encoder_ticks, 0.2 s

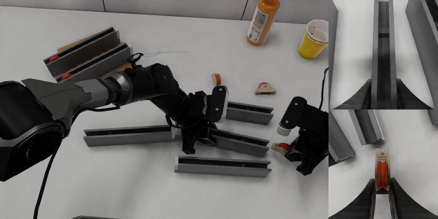R joints -5 100 -50 18 47 -78, 284 -273 55, 2 25 -97, 88 -46 -10, 13. L joints -40 132 -91 -50 43 93, 314 -103 31, -11 -61 -78, -99 14 3, 21. Camera 25 -23 687, 47 5 -88, 10 -100 0
1997,3186,1478,2250,2579,1160,13,1596,3545,1014,1484,2538,3108,21

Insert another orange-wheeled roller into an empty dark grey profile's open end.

2011,3186,1477,2250,2578,1164,0,1596,3545,1014,1484,2538,3108,0
